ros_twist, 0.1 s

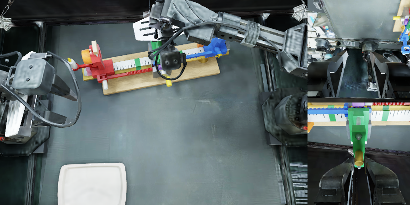R 215 -17 242, 30 5 -95, -16 99 0, 15. L -41 177 394, -10 -66 -75, 99 -5 -9, 39. Camera -171 13 885, 27 -1 -96, -3 -100 0

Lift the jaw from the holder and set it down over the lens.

right_twist: {linear: {x: 0.000, y: 0.000, z: 0.000}, angular: {x: 0.00, y: 0.00, z: 0.00}}
right_gripper: {position: 0.045}
left_twist: {linear: {x: -0.005, y: -0.001, z: 0.001}, angular: {x: 0.04, y: 0.05, z: -0.05}}
left_gripper: {position: 0.039}
